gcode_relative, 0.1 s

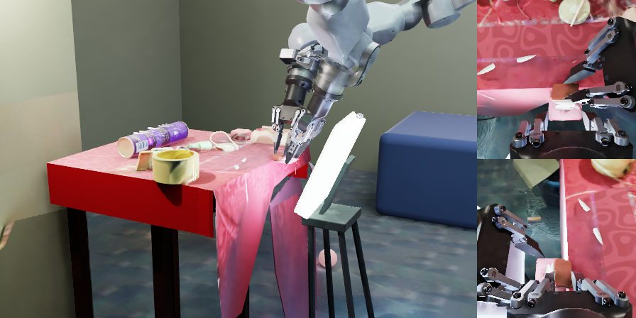R 527 -27 14, 2 53 -85, 100 -3 0, 24. L 492 -21 8, 44 -1 -90, -3 -100 0, 50. Camera -10 1180 347, 46 -85 -26, -88 -47 0

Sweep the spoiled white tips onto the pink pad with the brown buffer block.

T1 G91 G1 X2.2 Y0.1 Z3.2 A0.0 B0.0 C0.0 S9.8
T2 G91 G1 X-1.8 Y-0.1 Z0.1 A0.0 B0.0 C0.0 S35.7
